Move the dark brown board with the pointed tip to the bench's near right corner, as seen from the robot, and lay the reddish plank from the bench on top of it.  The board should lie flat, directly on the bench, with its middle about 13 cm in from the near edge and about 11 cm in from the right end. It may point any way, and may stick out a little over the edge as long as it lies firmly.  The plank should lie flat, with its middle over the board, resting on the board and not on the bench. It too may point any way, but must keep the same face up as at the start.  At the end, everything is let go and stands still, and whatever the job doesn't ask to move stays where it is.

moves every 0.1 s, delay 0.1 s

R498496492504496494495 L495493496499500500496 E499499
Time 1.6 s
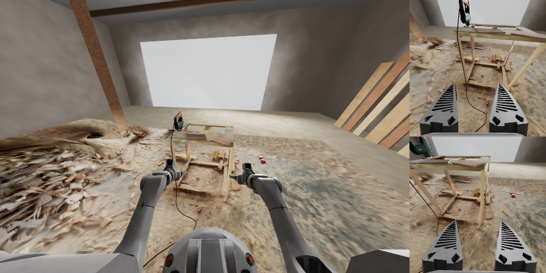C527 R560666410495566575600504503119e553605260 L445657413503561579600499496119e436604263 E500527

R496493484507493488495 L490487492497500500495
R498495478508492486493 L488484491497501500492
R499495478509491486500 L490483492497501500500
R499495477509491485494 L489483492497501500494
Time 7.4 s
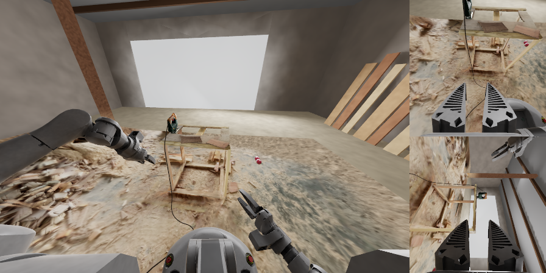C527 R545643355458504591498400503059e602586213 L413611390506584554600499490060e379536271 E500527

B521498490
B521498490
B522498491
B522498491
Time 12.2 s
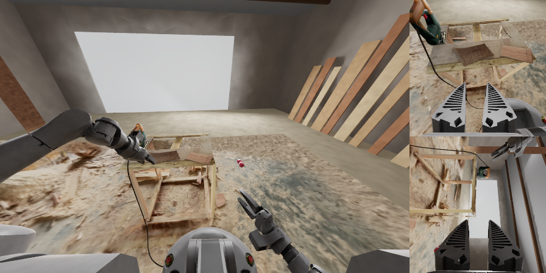C527 R544644356458504591497400503059e602587215 L412612390506584554600499490060e379537272 E500527

B522499490
B522499491
B522499491
B522498491
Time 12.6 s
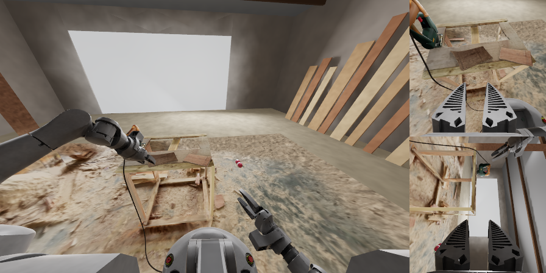C527 R543646356458504591497400503059e601589215 L411615390506584554600499490060e378540272 E500527

B522498491
B522498491
B522498491
B522499490
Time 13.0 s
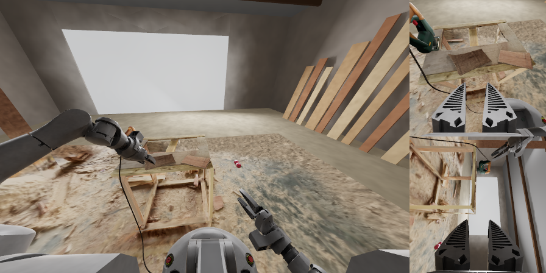C526 R545643356458504591497400503059e603587215 L414612391506584554600499490060e380537273 E500527

B522499490
B522499491
B522498491
B522498491
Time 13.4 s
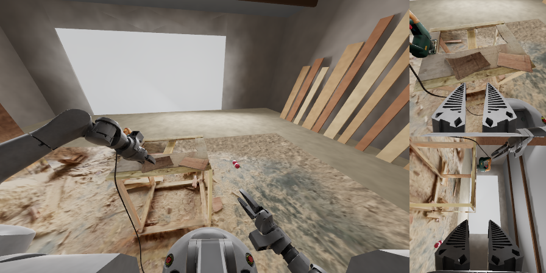C527 R542643358458504591497400503059e600587216 L411612393506584554599499490060e377537275 E500527

B522498491
B522498491
B522499490
B522499490
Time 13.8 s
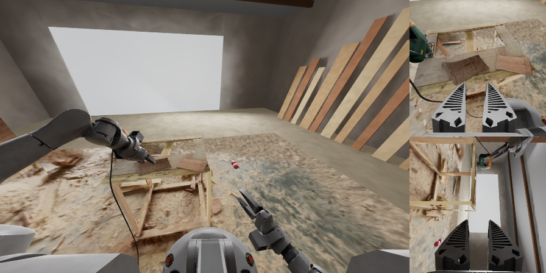C527 R546642356458504591497400503059e604585214 L414611390506584554600499491060e381536271 E500527

B522499491
B522498491
B522498491
B522498491
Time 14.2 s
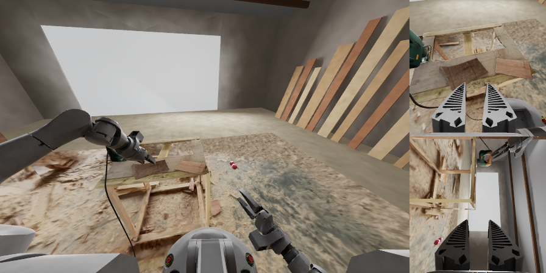C528 R545646354458504591497400503059e603589213 L413614388506584554600499491060e380539270 E500527

B522498490
B522499490
B522499490
B522499491
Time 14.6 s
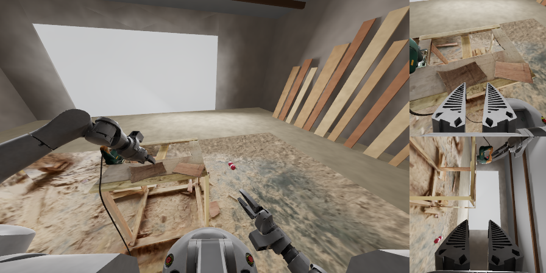C527 R549643356456504590497400503059e609586216 L416611388505584554600499492060e385536269 E500527

B522499491
B522498491
B522498491
B522498491
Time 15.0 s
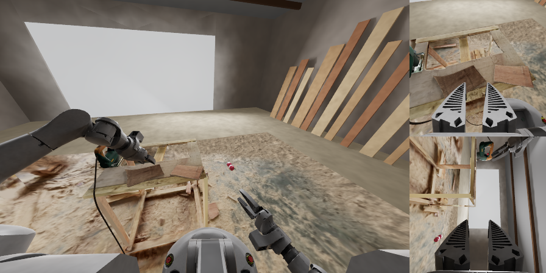C527 R546644355458504591497400503059e603587214 L414613390506584554600499490060e380538271 E500527

B522499491
B522499490
B522499490
B522499491
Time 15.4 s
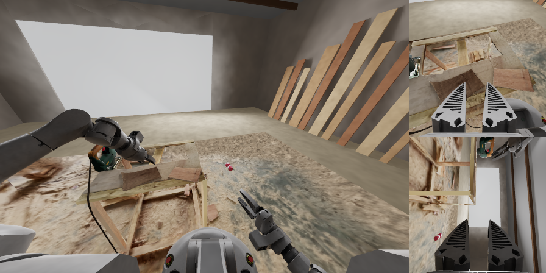C527 R545646354459504591497400503059e602589212 L413614390506584554599499490060e379539271 E500527

B522498491
B522498491
B522498491
B517499493
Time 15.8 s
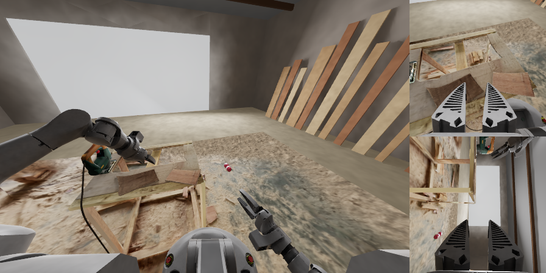C527 R542644351457504590497400503059e601587210 L410612384506584554600499491060e378537265 E500527

B512499496
B508499498
hold
hold
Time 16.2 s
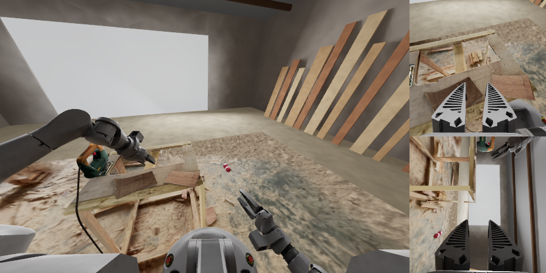C527 R544643355458504591497400503059e602586213 L412611389506584554600499491060e379536270 E500527

hold
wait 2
R486502502500501500500
R471503504500502500500
R464501507500503501500
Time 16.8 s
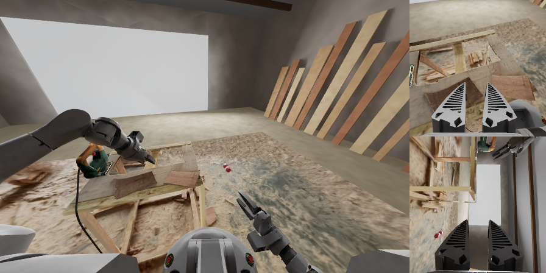C527 R538645354458505591497400504059e600587213 L412611389506584554600499491060e379536270 E500527

R478497508
R478497508501502500493
R470500507500502500493
R464500508500503501500
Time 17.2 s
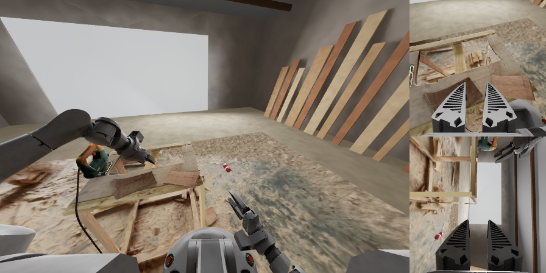C527 R527646356461505592497400505052e592592213 L412611389506584554600499491060e379536270 E500527

R478497508
R479498508
R471502508500502499500
R464502508500503500500
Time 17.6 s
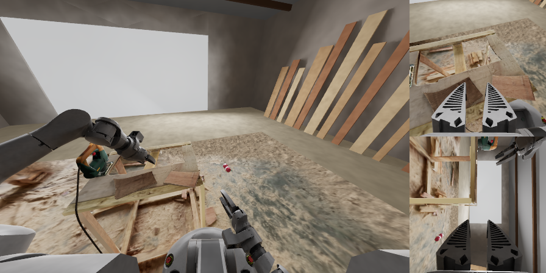C527 R516647358463506593497400505052e584595214 L412611389506584554600499491060e379536270 E500527

R479499508
R479499508500502501493
R470501507500503500493
R464501508
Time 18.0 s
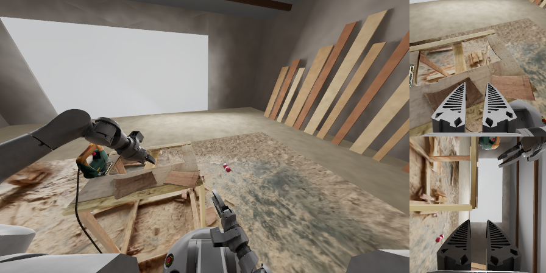C527 R504648359466506594498400505045e575599215 L412611389506584554600499491060e379536270 E500527

R479499508
R478499508500502500500
R469501507500503500500
R464500509500503500500
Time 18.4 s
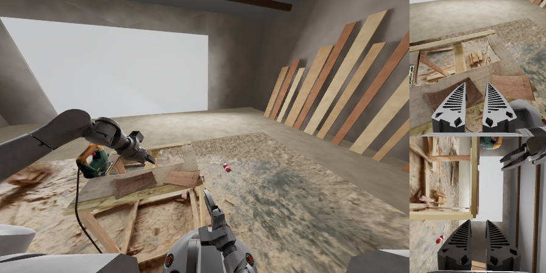C527 R493649361468506595498400506045e565601218 L412611389506584554600499491060e379536270 E500527

R478498508
R483498513501502501495
R482500516501501500495
R484496514
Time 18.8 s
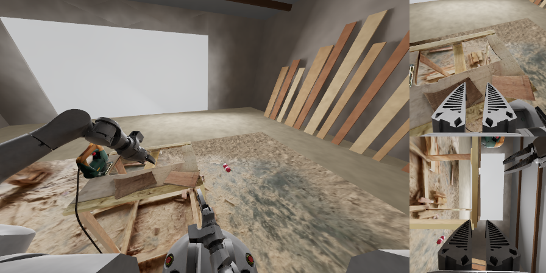C527 R485650365470506595498400506040e556602222 L412611389506584554600499491060e379536270 E500527

R490496515
R493498515
R494497515
R495498509
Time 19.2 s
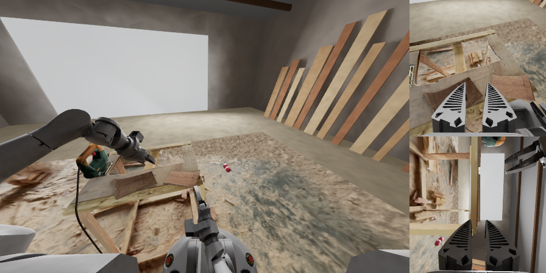C527 R482650370470506595497400505040e553603226 L412611389506584554600499491060e379536270 E500527

R496498507
R496499508
R496499508
R496499507
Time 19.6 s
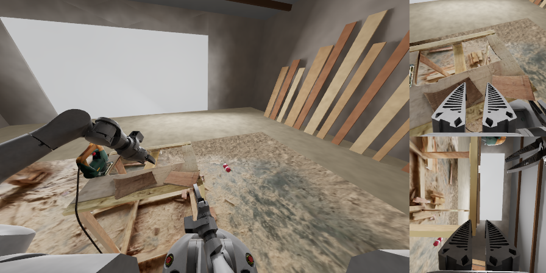C527 R481649372470505595497400505040e551603229 L412611389506584554600499491060e379536270 E500527

R497499506
R497500506
R497500506
R497499506
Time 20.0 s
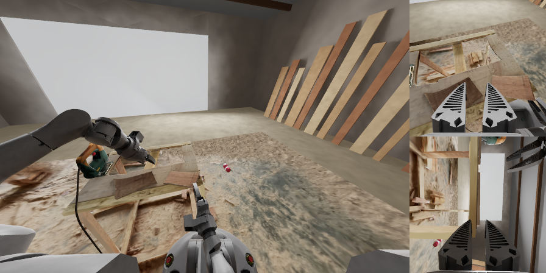C527 R481650374470505595497400505040e551603230 L412611389506584554600499491060e379536270 E500527

R498499504
R498500502
R499500502
R499499502
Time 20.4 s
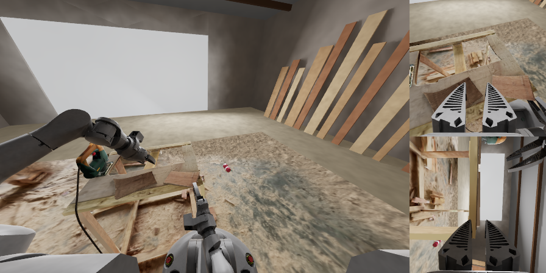C527 R480650375470505595497400505040e550603231 L412611389506584554600499491060e379536270 E500527

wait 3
R499499501
R499499502
R499500502
R499501502
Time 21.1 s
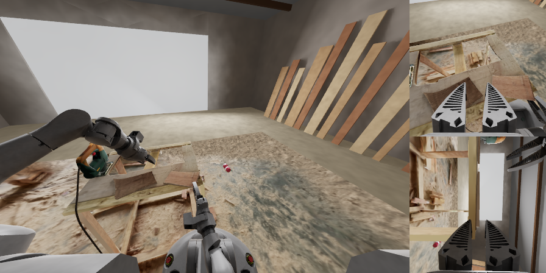C527 R480649376470505595498400505040e550603232 L412611389506584554600499491060e379536270 E500527

R499501502
R499500502
R500501501
R500502499
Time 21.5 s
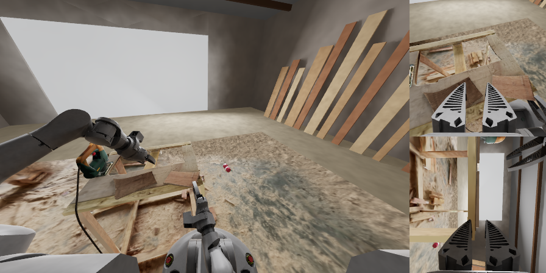C527 R480649376470505595498400505040e550603232 L412611389506584554600499491060e379536270 E500527

R500501499499501500460
R501501499499501500460
R501500499500500500482
R501501498500500500491
